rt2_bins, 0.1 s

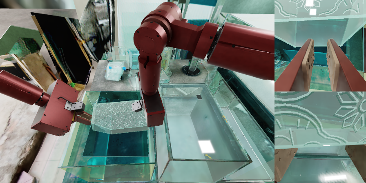R 588 -49 316, 16 -8 -98, 98 15 15, 54. L 569 159 313, 13 -56 -82, -99 -11 -9, 13. Base. Head 0 44. Camera 317 -3 688, 72 -1 -69, 0 -100 1

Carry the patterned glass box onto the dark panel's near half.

0 128 130 124 128 128 128 71 128 130 124 128 128 128 216 128 128 128 128 128
